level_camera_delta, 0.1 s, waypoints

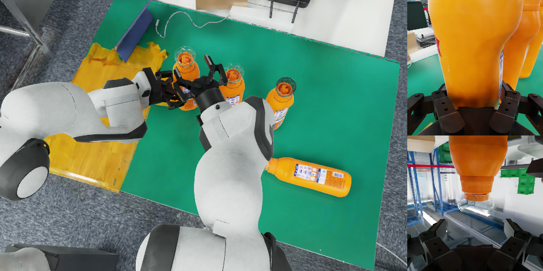R -35 873 513, -42 0 91, -91 0 -42, 85. L -58 1067 542, 85 36 38, 42 -2 -91, 64. Camera 1223, 0 95 32, 100 0 0

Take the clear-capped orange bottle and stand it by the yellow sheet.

R543504435480484488499 L504537503504500498461
